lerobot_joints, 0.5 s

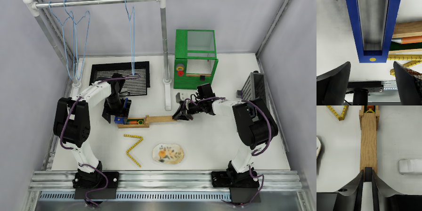R joints 20 101 48 -1 -62 -50, 288 -57 71, -4 93 -37, 100 4 -2, 12. L joints -15 104 73 -61 -1 -9, 274 230 61, -4 2 -100, -11 -99 -1, 75. Camera -174 -13 980, 50 4 -87, 0 -100 -4
{"right_j1.pos": 20.0, "right_j2.pos": 100.6, "right_j3.pos": 48.0, "right_j4.pos": -0.9, "right_j5.pos": -61.7, "right_j6.pos": -49.6, "right_grip.pos": 13, "left_j1.pos": -14.7, "left_j2.pos": 104.3, "left_j3.pos": 72.7, "left_j4.pos": -60.9, "left_j5.pos": -0.9, "left_j6.pos": -9.5, "left_grip.pos": 86}

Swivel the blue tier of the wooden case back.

{"right_j1.pos": 20.0, "right_j2.pos": 100.6, "right_j3.pos": 48.0, "right_j4.pos": -0.9, "right_j5.pos": -61.7, "right_j6.pos": -49.6, "right_grip.pos": 0, "left_j1.pos": -15.0, "left_j2.pos": 105.5, "left_j3.pos": 69.7, "left_j4.pos": -56.2, "left_j5.pos": -1.1, "left_j6.pos": -9.8, "left_grip.pos": 78}
